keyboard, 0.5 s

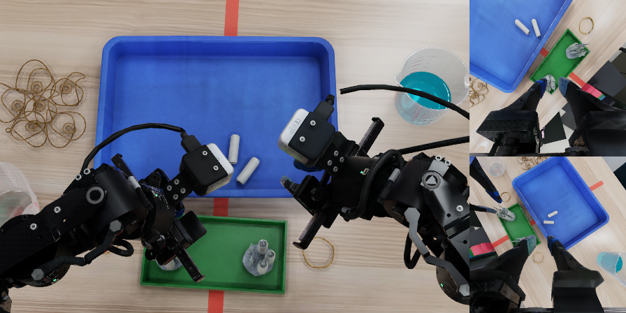R 67 744 231, -54 77 35, 55 1 84, 19. L -59 779 182, 30 94 15, 57 -5 -82, 21. Camera 900, 0 95 32, 100 0 0

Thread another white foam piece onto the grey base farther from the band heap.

L> d23 f18 w46 k2 q20 l4 x1
